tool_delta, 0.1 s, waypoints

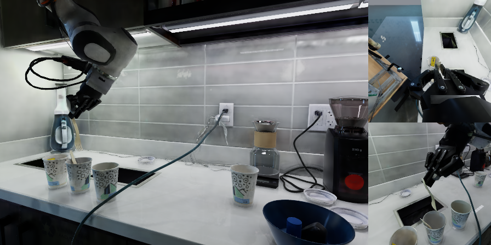R -390 48 731, -66 71 26, 37 1 93, 11. Camera 327, 0 10 99, 100 0 0

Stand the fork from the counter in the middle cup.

R454500547499500500489
